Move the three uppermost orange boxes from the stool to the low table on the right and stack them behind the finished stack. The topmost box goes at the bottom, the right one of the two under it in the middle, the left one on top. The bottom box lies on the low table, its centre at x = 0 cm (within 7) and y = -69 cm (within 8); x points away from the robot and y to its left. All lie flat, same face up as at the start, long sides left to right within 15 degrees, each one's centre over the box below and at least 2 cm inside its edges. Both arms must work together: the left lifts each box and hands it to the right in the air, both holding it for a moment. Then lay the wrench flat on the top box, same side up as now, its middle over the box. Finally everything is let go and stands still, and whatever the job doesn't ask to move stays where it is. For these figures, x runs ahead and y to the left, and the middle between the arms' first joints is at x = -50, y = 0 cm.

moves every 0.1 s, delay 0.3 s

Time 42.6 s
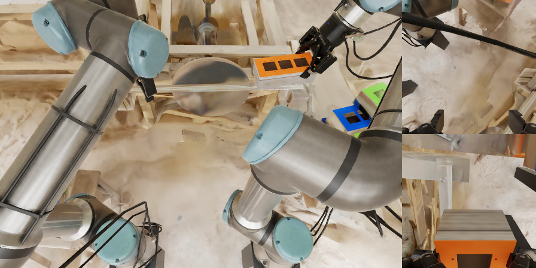C558 R584633395459591497507500400078 L453632364500600499435501576087

R611524524500510496490 L403544458500472500500
R610527519500510498490 L403544457500472500500
R608533510500508501490 L403544457500472500500
R606539501501507504490 L404544457500472500500
R605544493501506507490 L404544457500472500500
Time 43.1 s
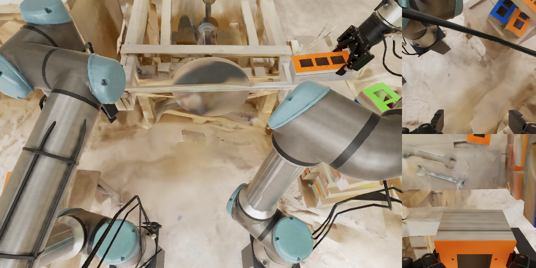C558 R614637402463593501497499400078 L426643354500600499418501557087

R604548488501505509490 L404544457500472500500
R602550485501505510490 L403544457500472500500
R600552482501504510490 L403544457500472500500
R592557480501504509490 L403544456500472500500
R584561479501504509490 L403544456500471500500
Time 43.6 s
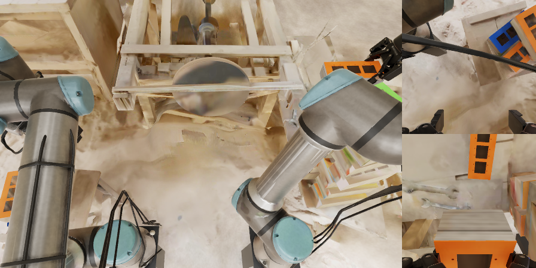C558 R649650401458591504489500401078 L394657341501600499404501528087

R568570477501503507490 L405546457500472500500
R553578476501502505490 L407547457500473500500
R538585477501501503490 L413552460500478500500
R526590478 L420557462500482500500
R516587482 L429563466500487500500
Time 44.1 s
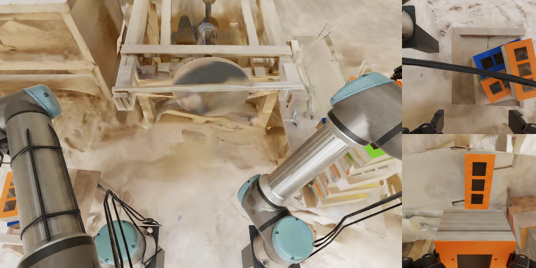C558 R674668395451587507485500401078 L365670330501600499400501499087

R510584486 L437569469500492500500
R505570490 L445570473500495500500
R502557494 L451570475
R501540496 L461560480
R500526498 L469550483
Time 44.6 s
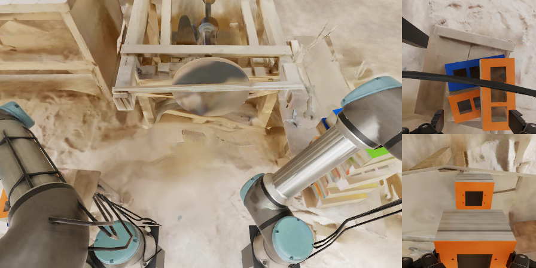C558 R681691390450586508485500401078 L344686321501600500401501484087

R500516498 L479535488
R500509499 L487524492
R500506499 L493514495
R499504499 L496508497
R499503499 L498504498
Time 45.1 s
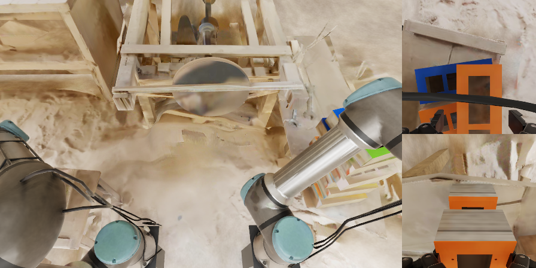C558 R681702389449586508485500401078 L332703315501600500402501483087

R499502499 L499503498
R499502499 L500502498
hold
hold
hold
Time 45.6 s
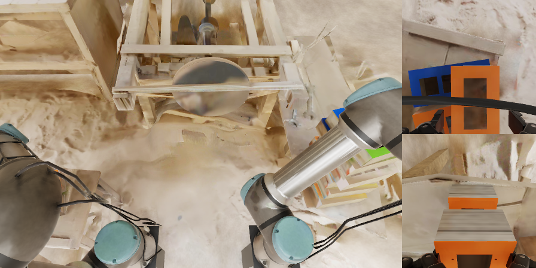C558 R681703389449586508485500401078 L331705315501600500402501482087

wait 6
R501500500 L500501501
R501501500 L499503501
R501507500 L499513501
R501513500 L499523501
R501518500 L500534501
R501521500 L500542501
R501519500 L500540500
R501517500 L500536500
R500512500 L500526500
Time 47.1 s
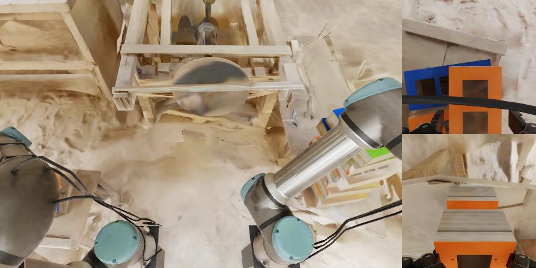C558 R681706389450586508485500401078 L331711315501600500402501482087

R500509500 L500518500
R500506500 L500510500
R500504500 L500506500
R500503500 L500503500
R500502500
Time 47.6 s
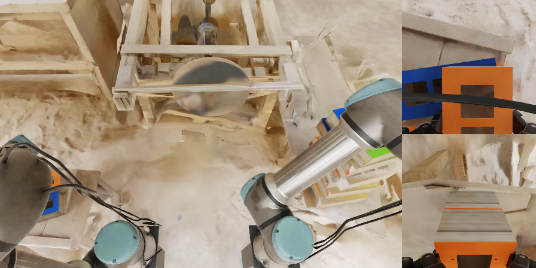C558 R682710389450586508485500401078 L331720315501600500402501482087

R500502500
hold
hold
hold
R499500500499500500514 L500499500500499500473
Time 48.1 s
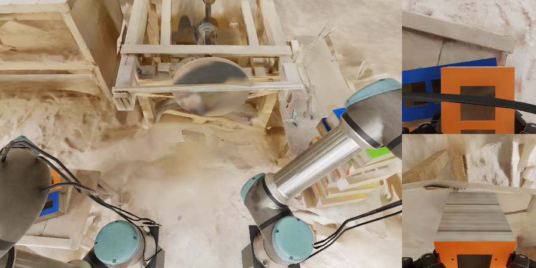C558 R682710389449586508485500401078 L331721315501600500402501482087

R499500500499500500510 L500498500500499500473
R499499500499500500510 L500498500500499500473
R500498500499500500510 L500497500
R501496500500500500510 L501494500500500500481
R502493501 L501493500500500500482
R508480500 L501482500500500500482
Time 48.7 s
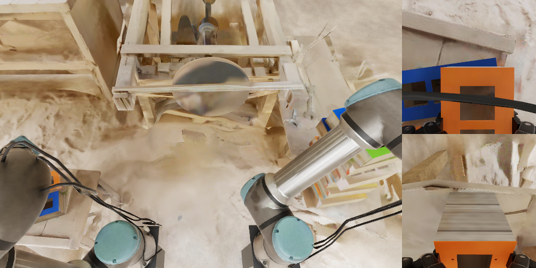C558 R681710388449586507485499401088 L331720315501600500402501482078

R513468499 L501473501500501500482
R513452500 L504456502
R511439501 L507442504
R501433505 L510435506
R491428509 L512433507
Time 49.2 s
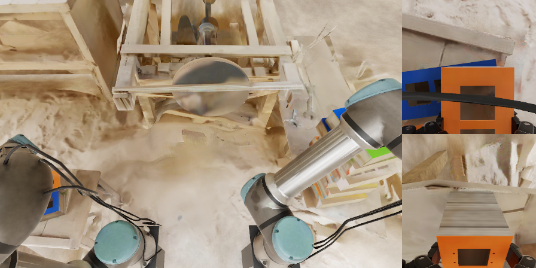C558 R683705388449586508485500401087 L331716314501600499402501482078

R488439509 L510446506
R487453509 L508460505
R491469506 L505474503
R494481504 L503485502
R497488502 L501491502
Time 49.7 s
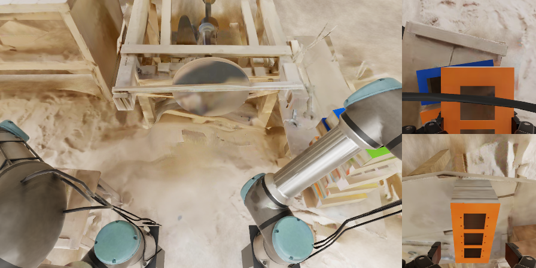C558 R683688390449586507485499401087 L334699316501600499402501483078

R498492502 L501495502
R499494501 L500496501
R499495501 L500497501
R499496501 L500498501
R499496501 L500498501
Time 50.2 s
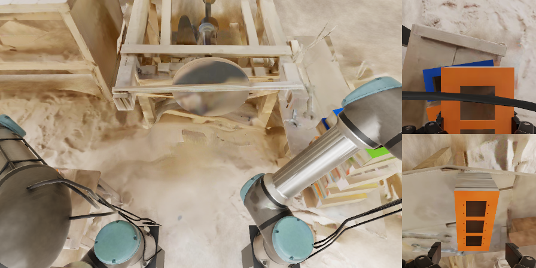C558 R682684391449586507485499401087 L335696316501600499402501483078

R499497501 L500498501
R500497501 L500498501
R500498501 L500498501
R500498501 L500498501
R500498501
R500498501
R500498500
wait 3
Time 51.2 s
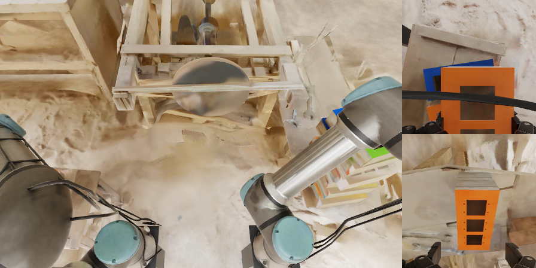C558 R682683391449586508485500401087 L335695316501600499402501483078

R499498501 L501500500
R499497501 L502499501
R496487503 L511492504500504500490
R493477506 L520486507500507500490
R486457511500501498500 L538472513500513500490
R480440515500501497500 L554461517500518500490
R470427519499501495500 L569450522500523500490
R461418521499500495500 L580443526500527500490
R446421521499499493500 L587438528500529500490
R433427520499498492500 L590436529500530500490
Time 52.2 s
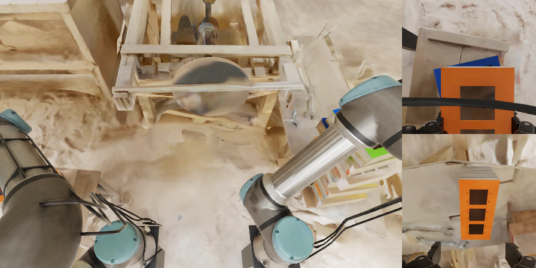C558 R678672394451587508484500401087 L345687320501600500400501494078

R420436519499496491500 L592435529500530500490
R410444518499495491500 L593436530500531500490
R403450514499494491500 L596442531500530500490
R400454512499494492500 L597447533500530500490
R397458505499493494500 L600455535500529500490
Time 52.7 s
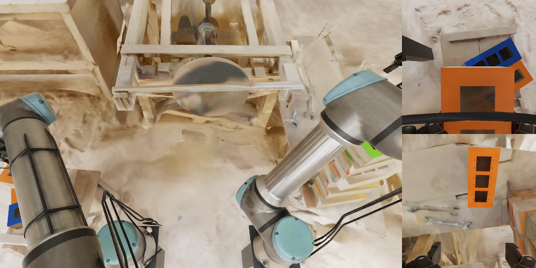C558 R660650401458590506486500401087 L371668329501600499403501524078

R395460499500492496500 L602462538500528500490
R394463491500491499500 L604468539500527500490
R392465484500490502500 L605471540500527500490
R392467479500490503500 L606473541500527500490
R391468477500489505500 L606474541500527500490
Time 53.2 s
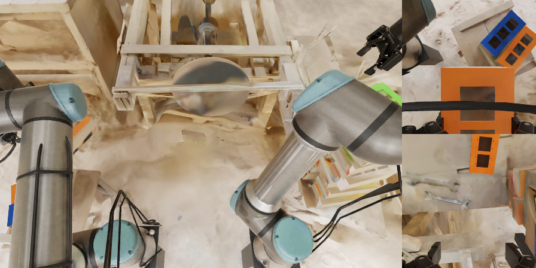C558 R629636404464593502493500400087 L401654340500600499415501552078

R391471475499489505500 L607475542500527500490
R390473475499490505500 L607475542500527500490
R390478475499491506500 L607475542500527500490
R389483475499491506500 L608475543500527500490
R388489475499492506500 L607477542500526500490
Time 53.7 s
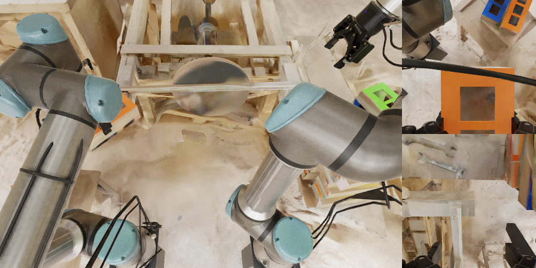C558 R597626398460592498504500400087 L433646352500600499433501574078

R388493475499493506500 L607478542500526500490
R391496476499493506500 L607482542499524500490
R395498477499494506500 L606486541500523500490
R411499481499495505500 L605491540499520500490
R426500484499496504500 L604496539500518499490
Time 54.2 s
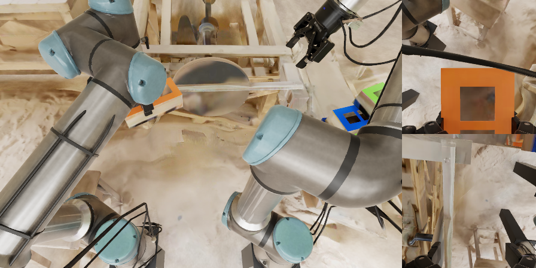C558 R563622392455589494513500401087 L465638365500600499455501590078

R448500489499497503500 L600500537500516499490
R466501493 L597502535500515499490
R481501496 L582503530500512499490
R490501498 L569503525499510499490
R495501499 L549503517499507499490
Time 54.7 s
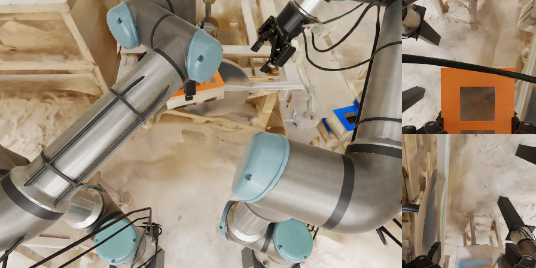C558 R540621387451587491517500401087 L496636376500600499474501596078

R498501499 L532503511499505500490
L519502507
L510502504
L505501502
L503501501
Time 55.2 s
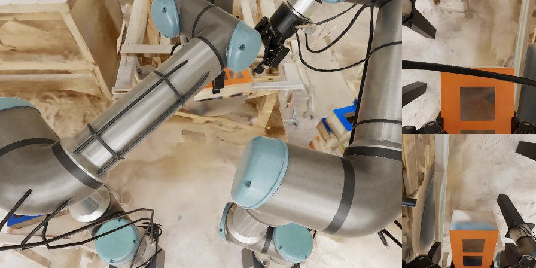C558 R538621387451587491518499402087 L512637382501600498482502598078

hold
hold
hold
hold
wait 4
R499501500
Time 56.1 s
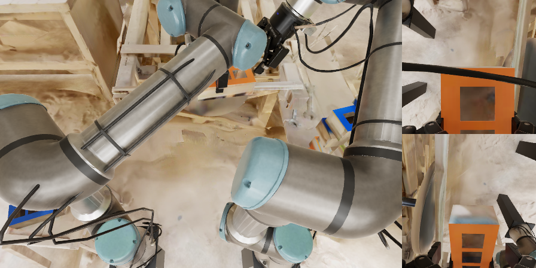C558 R538622387451587491518499402087 L514637382501600498483502599078

R498503500
R493512498500501500500
R488521495499502500500
R482531494
R478538493
R478538493
R479535494
R485526496
R489518497
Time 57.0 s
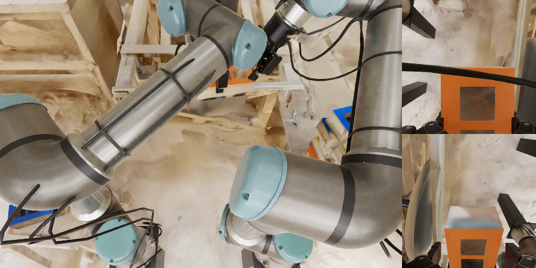C558 R533630385451586491516499401087 L514637382501600498483502599078

R493510498
R496506499
R498503499
hold
hold
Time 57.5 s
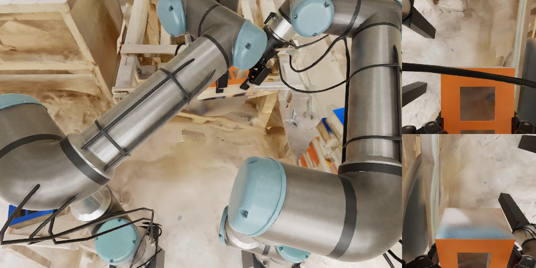C558 R530636384451586491516499401087 L514637382501600498483502599078

hold
R499499500500500500472
R499498500500500500472
R500498500500500500472
R500497500
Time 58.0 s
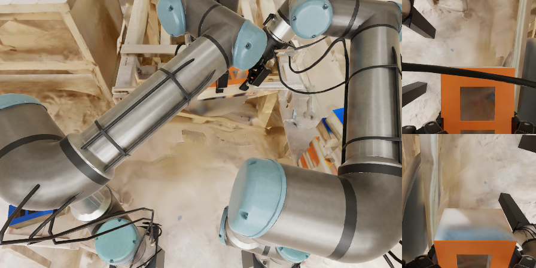C558 R529636384451586491516499401087 L514637382501600498483502599078

R500497500500500500480
R500498500500500500482
R500498500500500500482
R500499500500500500482
hold
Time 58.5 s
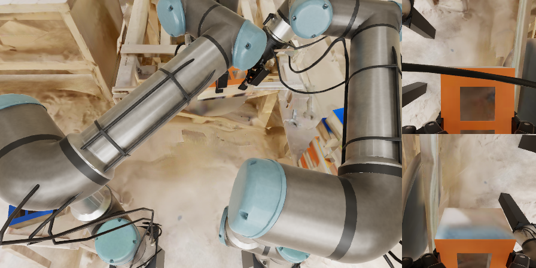C558 R529636384451587491516499401078 L514637382501600498483502599078

R500498500 L500500500500500500514
R500498500 L500499500500500500510
R500498500 L500499500500500500510
R500498500 L500499500500500500510
L500497500500500500508
L500495500
L500487499
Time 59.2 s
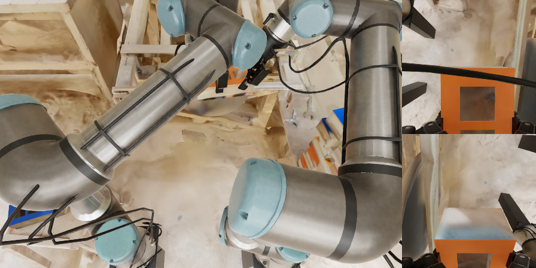C558 R529636384451587491516499401078 L514637382501600498483502599087

R501499500 L500480499500499500500
R508500502 L500475498499495499500
R514500503 L499471497498491498500
R532500507 L498477495496481496500
R547500509500501499490 L496484494494473495500
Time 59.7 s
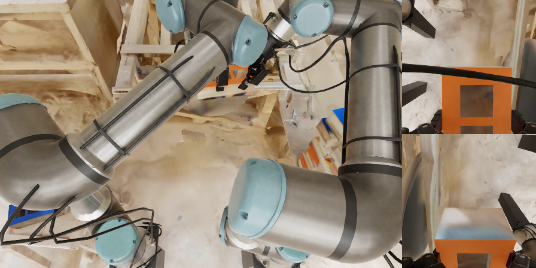C558 R529635384451587491516499401078 L514633382501600498482502598087

R567498513500502498490 L495494492493465493500
R583496515501503496490 L495502491492459492500
R596493517501504495490 L494506490491455491500
R604490518501505494490 L494510490491453490500
R609491520501506493490 L494511489490452490500
